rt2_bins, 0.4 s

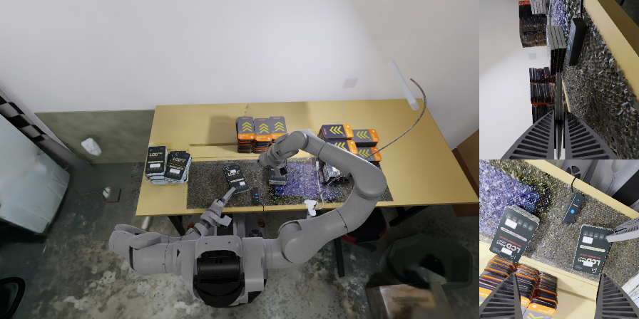R 490 -202 260, 34 16 -93, -43 91 0, 119. L 441 -49 69, 80 -57 -16, -6 18 -98, 12. Camera -170 -43 1379, 53 -3 -85, -5 -100 1

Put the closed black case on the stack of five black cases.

0 128 128 128 128 128 128 1 137 111 150 108 122 115 255
